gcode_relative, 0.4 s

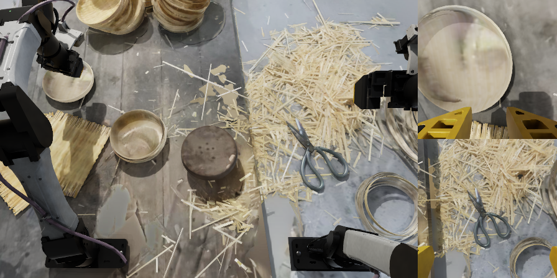R 279 -350 321, 49 1 -87, 1 -100 -1, 94. L 491 406 120, 21 10 -97, -23 -96 -15, 27. Camera -23 -14 801, 40 2 -92, 0 -100 -2

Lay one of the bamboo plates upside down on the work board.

T2 G91 G1 X10.2 Y-30.6 Z-37.5 A6.3 B5.7 C0.6 S27.4
